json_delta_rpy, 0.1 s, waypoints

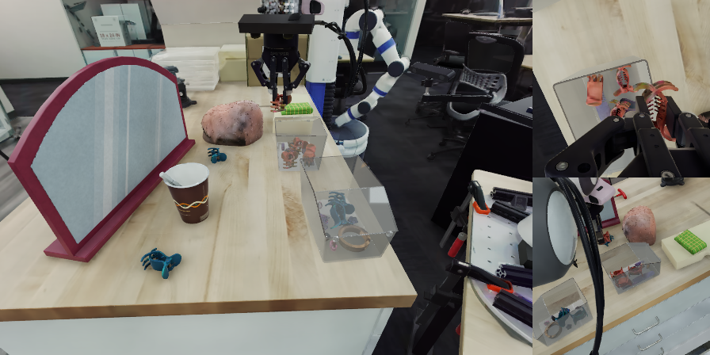R 604 98 191, -2 2 -100, 95 32 -1, 21. Camera 271 629 393, 48 -67 -56, -82 -57 -1

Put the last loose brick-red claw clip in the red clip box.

{"arm": {"position": {"x": -25.1, "y": -44.6, "z": -50.1}, "rotation": {"roll": -1.8, "pitch": -0.6, "yaw": 16.5}, "grip": 0.00}}
